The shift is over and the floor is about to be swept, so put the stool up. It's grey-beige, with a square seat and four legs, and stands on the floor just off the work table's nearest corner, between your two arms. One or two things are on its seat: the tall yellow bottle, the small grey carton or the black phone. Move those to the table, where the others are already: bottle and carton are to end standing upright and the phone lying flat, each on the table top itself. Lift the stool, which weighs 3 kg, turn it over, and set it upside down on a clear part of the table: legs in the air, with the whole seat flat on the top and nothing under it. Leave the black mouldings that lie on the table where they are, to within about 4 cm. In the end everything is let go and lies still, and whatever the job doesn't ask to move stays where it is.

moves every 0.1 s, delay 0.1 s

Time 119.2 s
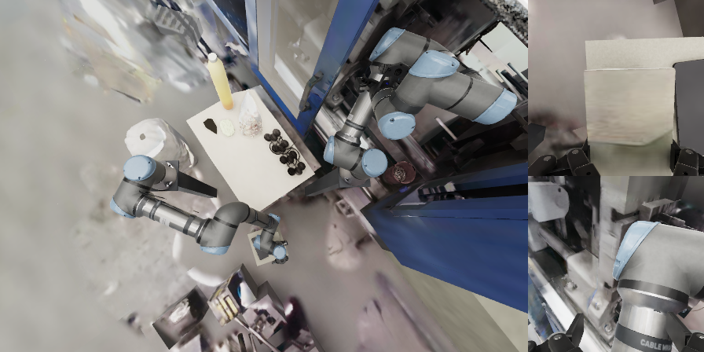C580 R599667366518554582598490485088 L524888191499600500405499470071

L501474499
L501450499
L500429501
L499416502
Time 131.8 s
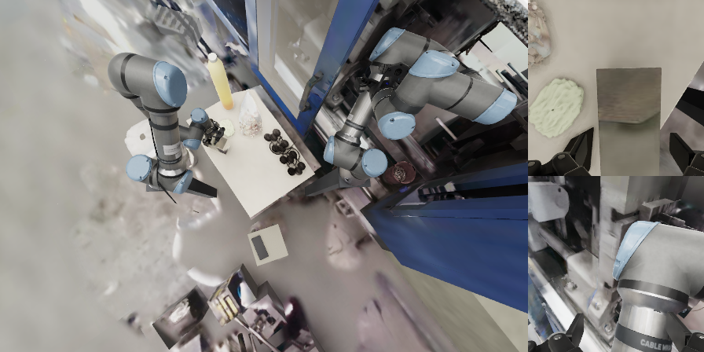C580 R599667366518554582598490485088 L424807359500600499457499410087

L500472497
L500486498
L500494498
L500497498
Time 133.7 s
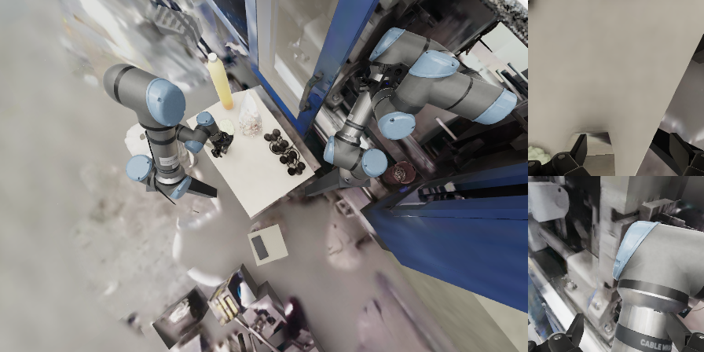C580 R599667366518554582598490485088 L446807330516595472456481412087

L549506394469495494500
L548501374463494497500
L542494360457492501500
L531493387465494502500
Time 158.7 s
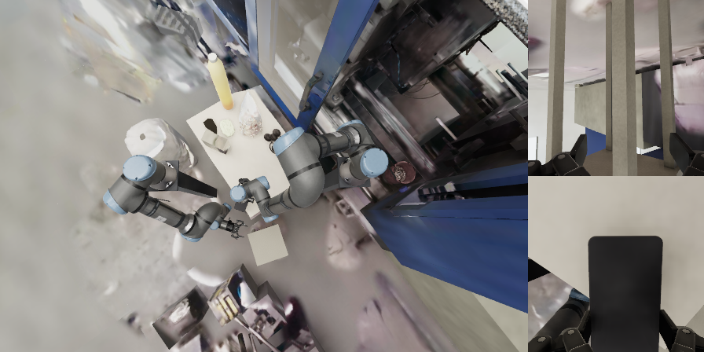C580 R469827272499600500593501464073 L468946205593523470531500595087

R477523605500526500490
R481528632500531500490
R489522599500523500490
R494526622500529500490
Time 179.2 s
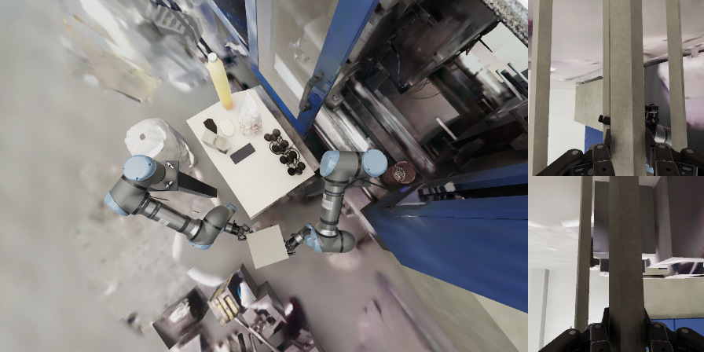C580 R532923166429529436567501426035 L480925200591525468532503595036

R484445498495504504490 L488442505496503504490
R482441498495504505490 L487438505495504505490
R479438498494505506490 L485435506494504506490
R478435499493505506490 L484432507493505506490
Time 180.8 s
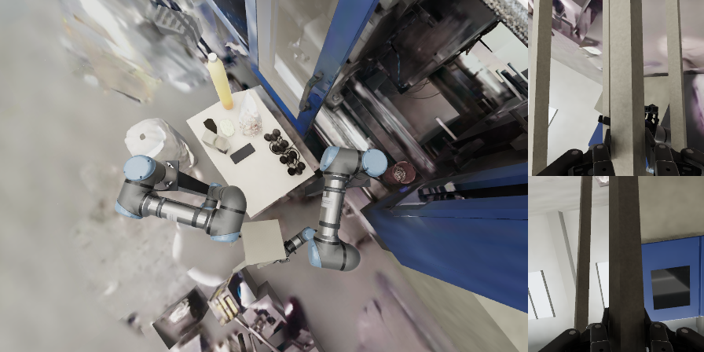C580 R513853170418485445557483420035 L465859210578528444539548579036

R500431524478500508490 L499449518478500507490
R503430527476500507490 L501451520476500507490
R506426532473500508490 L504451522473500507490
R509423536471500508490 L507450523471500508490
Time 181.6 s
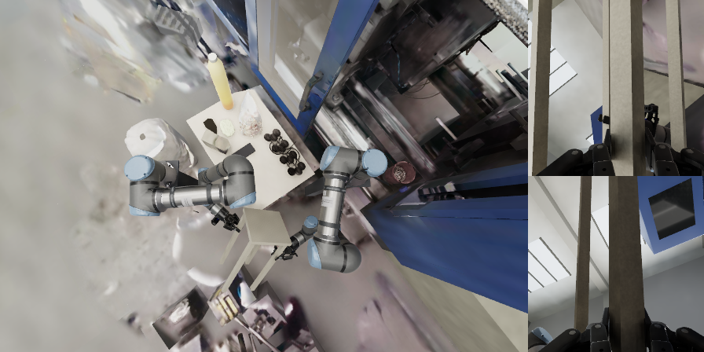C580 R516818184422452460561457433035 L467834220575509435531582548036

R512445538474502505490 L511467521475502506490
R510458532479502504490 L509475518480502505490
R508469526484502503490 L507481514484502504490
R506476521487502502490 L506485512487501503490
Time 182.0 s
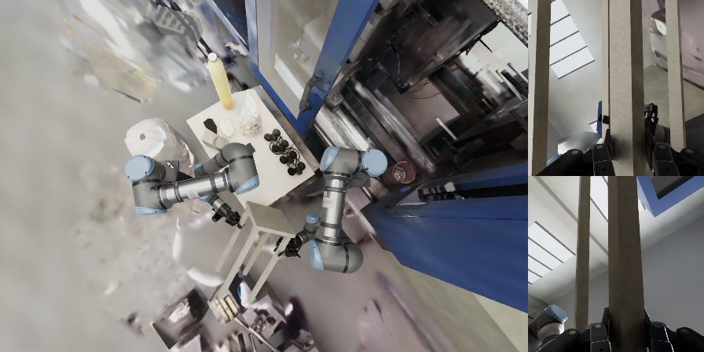C580 R519804192424442473562446443035 L470826224574499433528591530036

R506480519489502502490 L506487510488501503490
R505482518490501502490 L505488510489501502490
R504487514493501501490 L504492508491500502490
R506480520488502502490 L506487511487501503490
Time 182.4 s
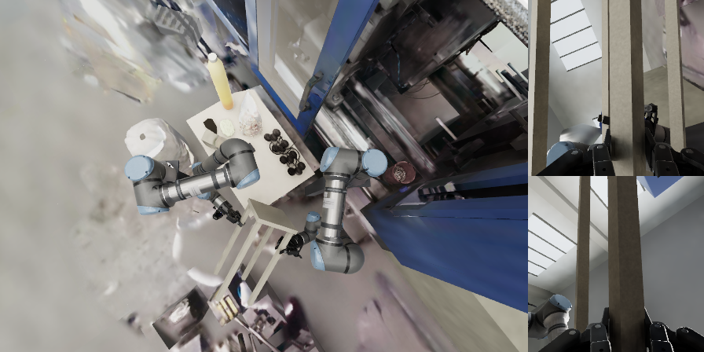C580 R520798196424438479562442447035 L471822227573494432527594520036

R509472525484503503490 L509481515483502504490
R511465531480505505490 L511476518479504505490
R512460534477506505490 L513473521477505506490
R512460535476507506490 L513471522476506507490
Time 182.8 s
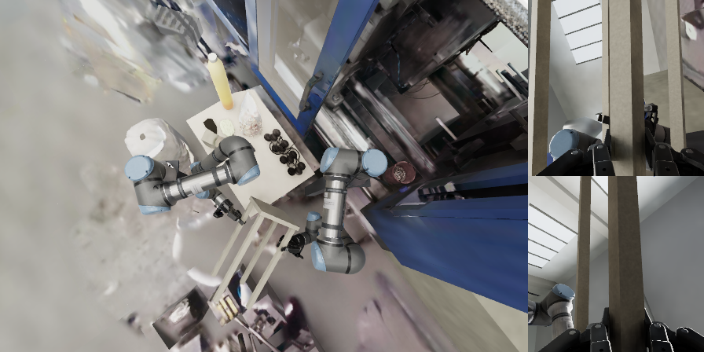C580 R522791202426434490562437454035 L473817230572486432524597506036

R512460535476507507490 L513471523476507507490
R511461534476508507490 L512470523476508508490
R510463533477509508490 L512470524476509508490
R509465531478510509490 L510469524477510509490
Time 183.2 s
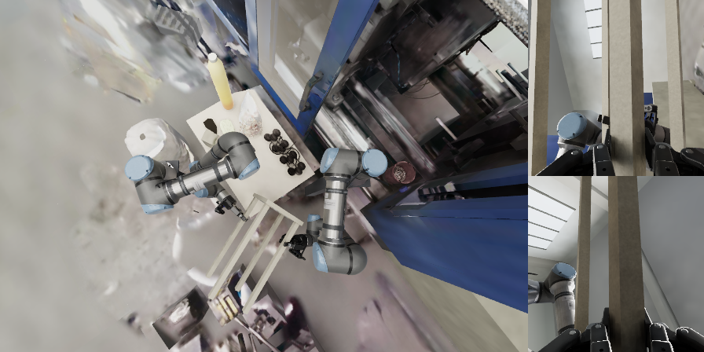C580 R525781210430429509564432463035 L476810235568477431518597485036

R508467529478511509490 L509469524478510510490
R507470527479512510490 L507469524479511511490
R506472526479512511490 L506469525479511511490
R505475524480513512490 L504470525480511512490
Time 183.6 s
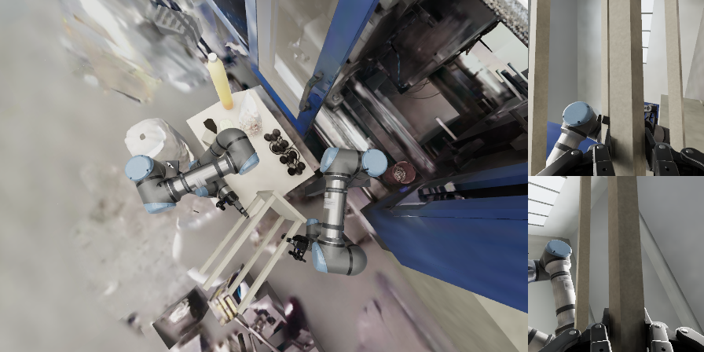C580 R528772216437427528566431470035 L479803241564470430508594467036

R504477523481513513490 L503470525480512513490
R503483518485510511490 L502476520484509511490
R502489514490508508490 L501482515488507508490
R501493510493505505490 L500488511492505506490
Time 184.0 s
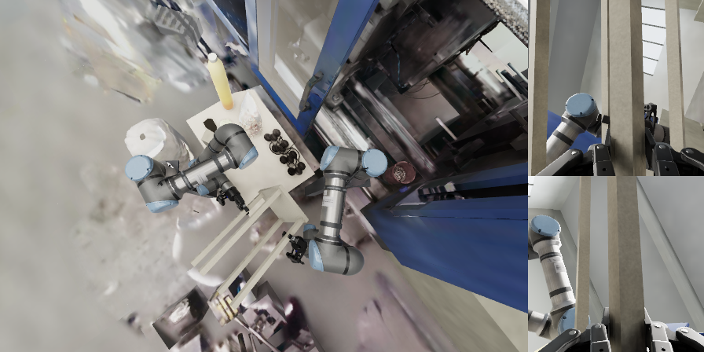C580 R529767221448427544570434473035 L479796246561466429495588454036

R500496507496504504490 L500492508494503504490
R499498506497503503490 L499494506496502503490
R499499504497502502490 L499495504496502502490
R499499504498502502490 L499496504497501502490
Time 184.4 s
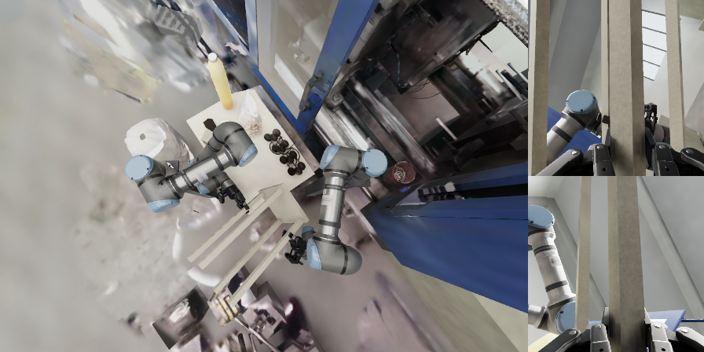C580 R529766222451427548571435474035 L479794248560465428491586450036

R499499504498502502490 L499496503497501502490
R499499504498502502490 L499497503497501502490
R499499504 L499497503497501502490
R499499504 L499497503497501502490
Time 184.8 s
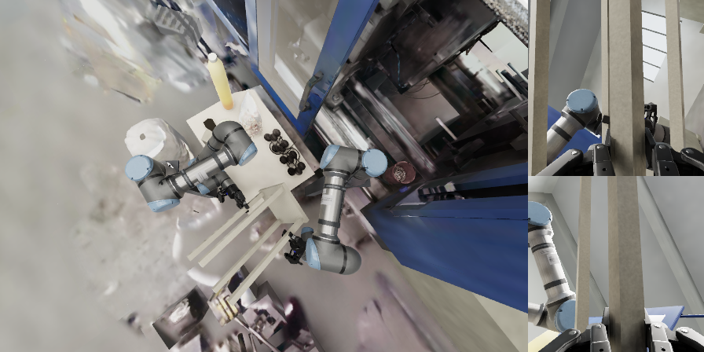C580 R529765223453427550572436474035 L479793249560465428490586449036

R499500503498501502490 L499497503497501502490
R499500503 L499497503497501502490
R499500503498501502490 L499497503497501502490
R499500503498502502490 L500497504497501502490
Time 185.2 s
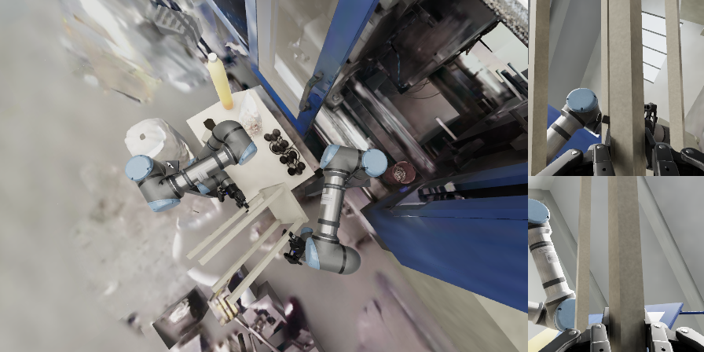C580 R529765223455427552573436474035 L479793249560465428488585448036

R499500503 L500497503497501501490
R499500502 L500498502
R499500502 L500498502
R499501502 L499499501
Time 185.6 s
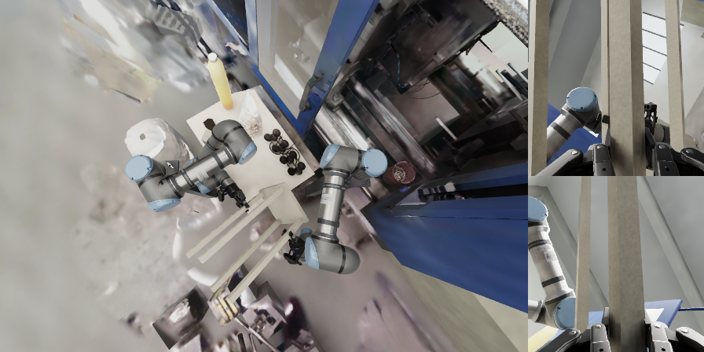C580 R529765224456427553573437474035 L479792250559464428486584447036

R499501502
R499501501
R499501501
R499501501
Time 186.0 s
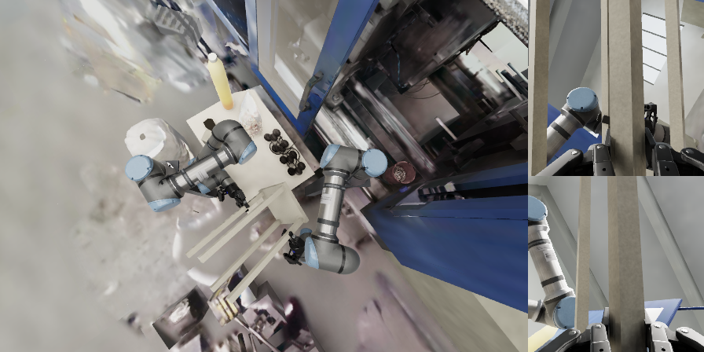C580 R529765224456428553573437474035 L479792250559464428486584447036

R499501501
R499499504498502502490 L499495505496502503490
R500497507495504505490 L498491510494504506490
R500496508494505506490 L498489512493505507490
R500496510493506508490 L497488514491506509490
R500496511492506510490 L496487516491506510490
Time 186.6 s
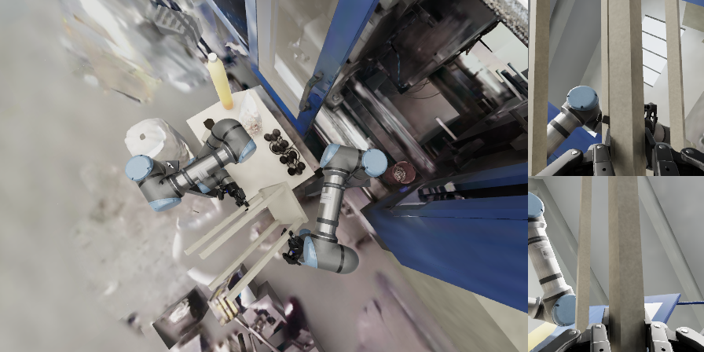C580 R529764225460428557575438474034 L479790252558464427481581445036

R500496511493506509490 L496488515491506509490
R500497512492506510490 L495487516491506510490
R500498513492506511490 L495487517491506511490
R500499512493505510490 L495488516491505510490
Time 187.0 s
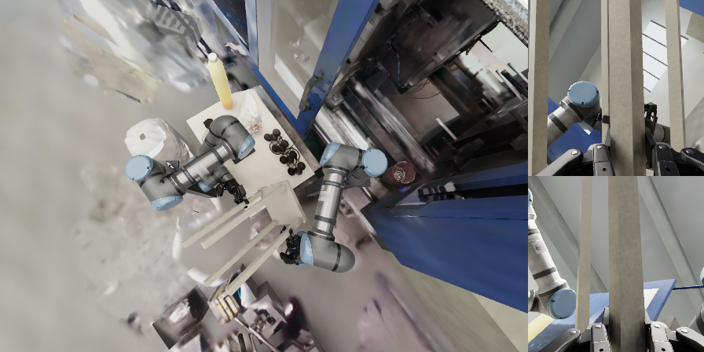C580 R529763228469429564578443474034 L478787256558464427472576441036

R500500513493505511490 L495489517491505511490
R500501514493505511490 L494489518491505511490
R500501514493505511490 L495490518491504510490
R499503516493505511490 L494491519491504511490
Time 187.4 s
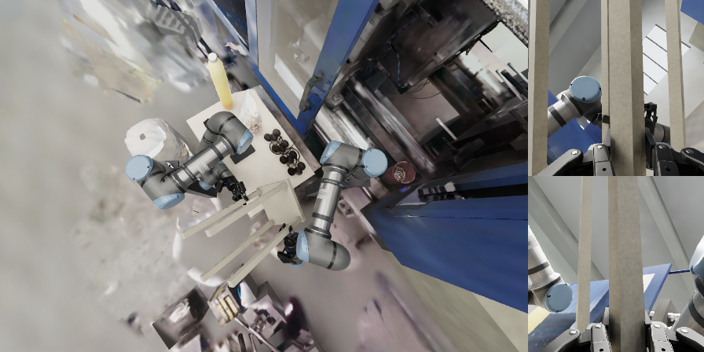C580 R529763232478432570582448475034 L477784260558464427463569438036

R499504517493504511490 L493491520491504511490
R499505517494504511490 L493492519491504511490
R499507519494503511490 L493493520492503511490
R499509520494503511490 L492494520492503511490
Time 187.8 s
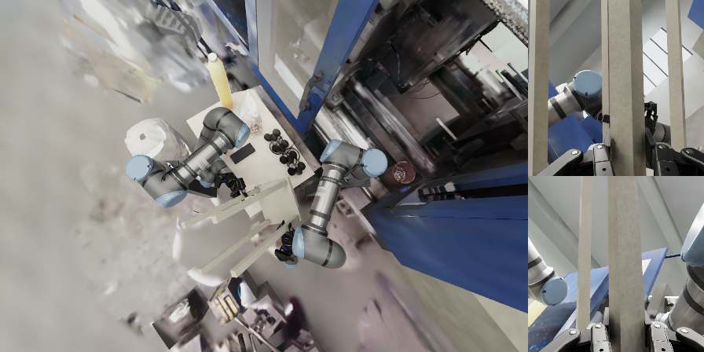C580 R529763236486435575585454475034 L476782264559465427456561435036

R499510521494502512490 L492495521492502512490
R499508517496502509490 L493496517493502509490
R499509517496501509490 L493497516493501509490
R499509518497501508490 L493498516493501508490
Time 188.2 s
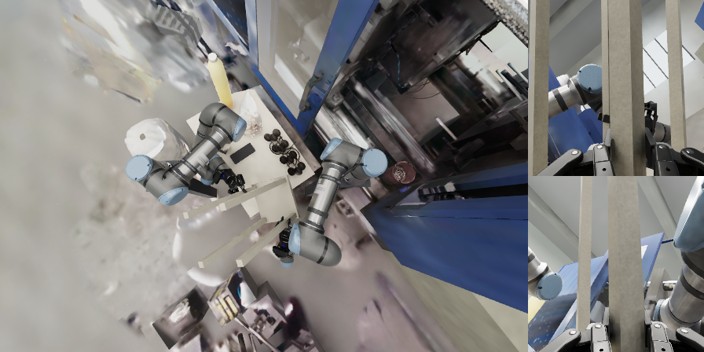C580 R528765241493438578589460476034 L475781269561466428450554432036

R499510519496501508490 L493499517493500508490
R499511520496500508490 L493499518493500509490
R499511521496500508490 L492500518493500508490
R499512521496499508490 L492501518494500508490
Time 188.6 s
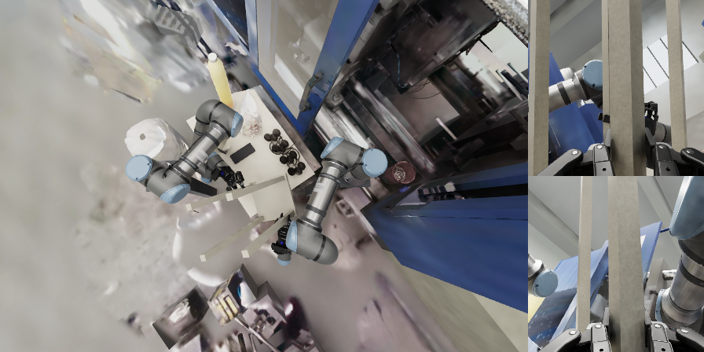C580 R528767245497441581591465478034 L473780273563467430446547430036

R499512522496499508490 L492501517494499508490
R499512522496499508490 L492502517494499508490
R500511519497499507490 L493502515494499507490
R500511519497499506490 L493502515494499507490
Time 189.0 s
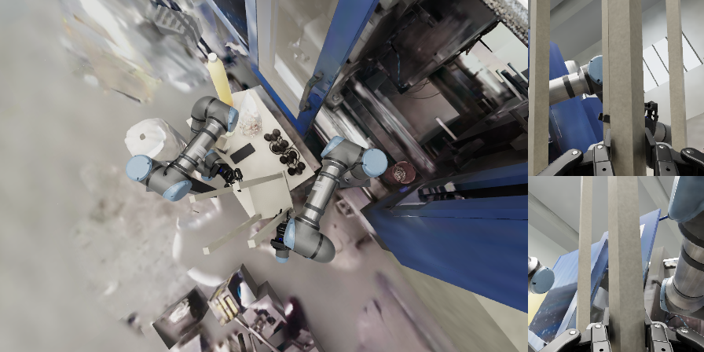C580 R527770251500444583593470480034 L472781278566469432444541428036

R500511519497499506490 L493503514494499506490
R500512520497499506490 L493503515494499506490
R500512521497498506490 L493503515494498506490
R500513521497498506490 L493503515494498506490
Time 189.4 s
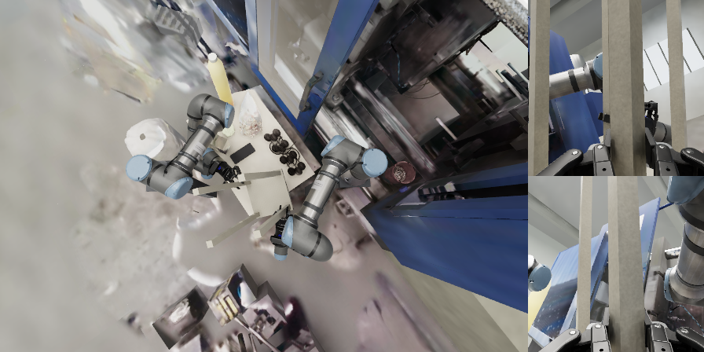C580 R527773256502447585595474482034 L470781282568470434443535426036

R500513521498498506490 L493504515495498506490
R499513521498498506490 L493504515495498506490
R499513521498498505490 L493505515495498505490
R499512521498498505490 L493505514495498505490
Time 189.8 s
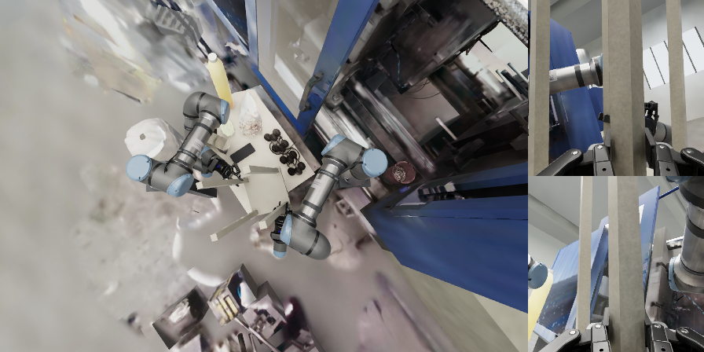C580 R526776261503450587596479485034 L469782285571471436443530423036

R500512521497498505490 L494505514494498505490
R500510517498498504490 L495504511495498504490
R500510517498498504490 L495504511495498504490
R500511517498498504490 L495504511495498504490
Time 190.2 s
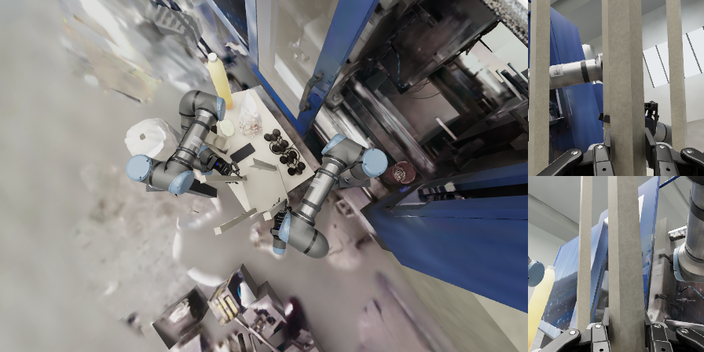C580 R526778266503453588598482487034 L468783289574472439444526421036

R500511519498497504490 L494505512495498504490
R499512520498497504490 L494505512495497504490
R499513521498497504490 L494506513495497505490
R500510516499498503490 L495504510496498504490
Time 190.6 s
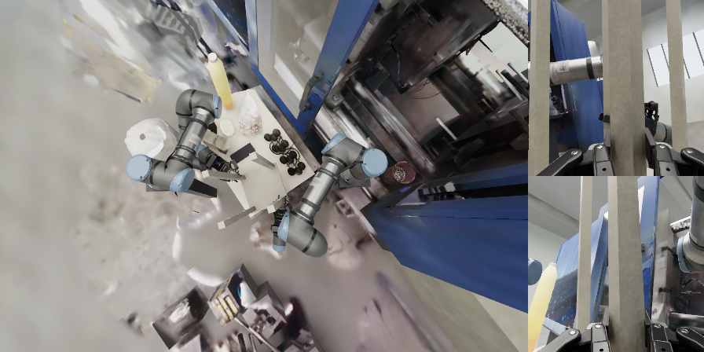C580 R525781270502456590598485490034 L467784292576473441445522419036

R500510516499498503490 L495505510496498504490
R500511517499498503490 L495505510496498503490
R499512518498498503490 L495506511495498503490
R499513520498497504490 L494506512495497504490
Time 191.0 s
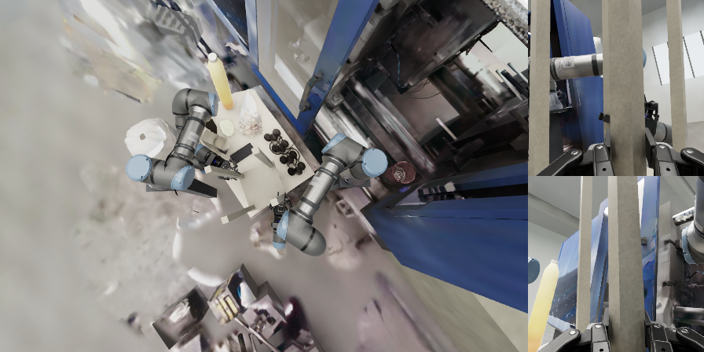C580 R525783274502458591599488493034 L466786295578474443447518418036

R499513520498497504490 L494507512495497504490
R500510516499498503490 L495505509496498503490
R500510516499498503490 L496506509496498503490
R500511516499498503490 L496506509496498503490
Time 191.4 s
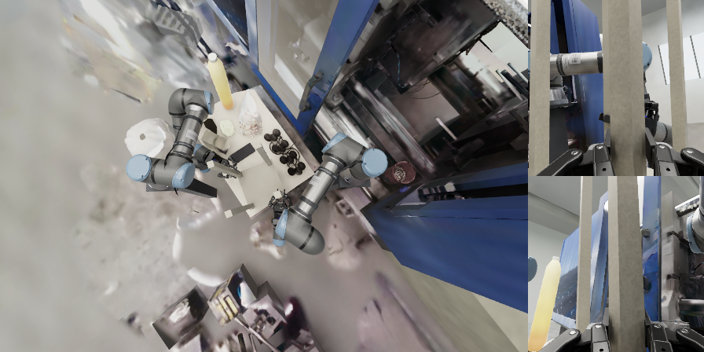C580 R524786279501460592599491495034 L465787298580475446448515416036

R500512518498497503490 L495507510495498503490
R499513519498497503490 L495507511495497503490
R499514520498497503490 L495508511495497503490
R499514520498497503490 L495508511495497503490
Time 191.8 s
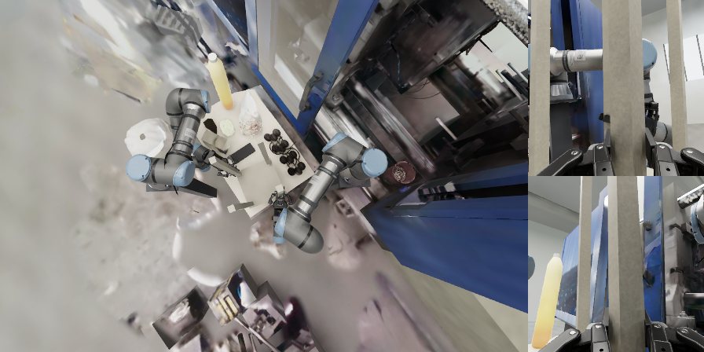C580 R524789283499462593600493498034 L464789300582476449450511414036

R499515520498497503490 L495509511495497503490
R499515520498497503490 L495509511495497503490
R499514519498497503490 L495509510495497503490
R499513517499497502490 L496508509496497502490
